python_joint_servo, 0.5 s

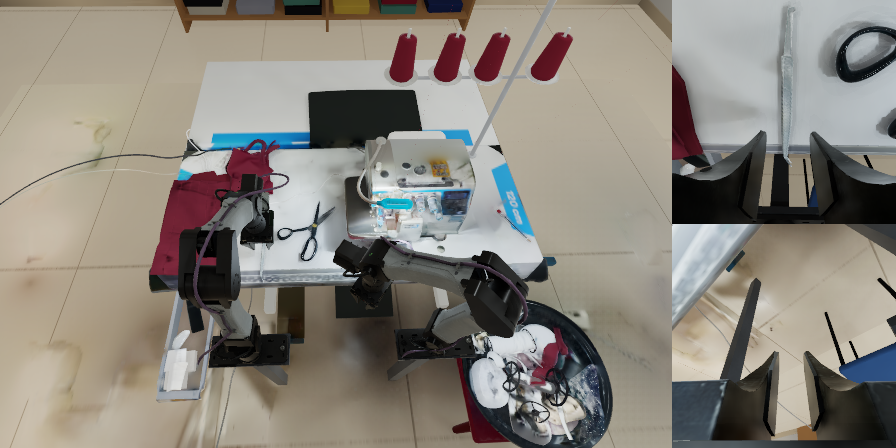R joints 55 82 48 -57 6 95, 109 -62 56, 8 -8 -99, -64 -77 1, 24. L joints -3 96 60 -42 -1 -3, 297 236 49, 21 0 -98, 0 -100 0, 41. Camera -179 42 971, 51 -3 -86, -4 -100 2
right.servo_j([0.966, 1.425, 0.834, -1.003, 0.106, 1.664])
right.gripper.move(0.024)
left.servo_j([-0.045, 1.678, 1.051, -0.738, -0.013, -0.047])
left.gripper.move(0.041)

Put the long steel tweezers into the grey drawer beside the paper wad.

left.servo_j([-0.037, 1.719, 0.951, -0.594, -0.006, -0.040])
left.gripper.move(0.042)
